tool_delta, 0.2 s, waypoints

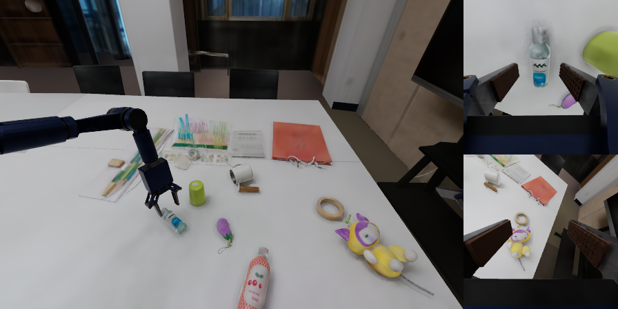R 460 312 327, -1 63 78, 85 -41 34, 75. L -219 614 501, 14 98 -15, 70 1 72, 61. Base. Camera 688, 0 60 80, 100 0 0

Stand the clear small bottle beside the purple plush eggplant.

R500500500500500500500 L503501509500500500499 B500500500
